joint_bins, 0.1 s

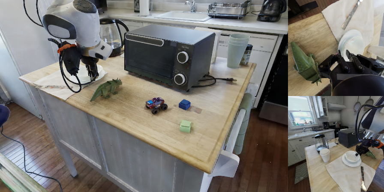R joints 19 19 -16 -137 71 153 -31, 516 55 41, 21 38 -90, 44 78 44, 30. Camera 19 -552 412, 70 46 -55, 52 -85 -4

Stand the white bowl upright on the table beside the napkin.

127 128 128 128 128 128 128 87
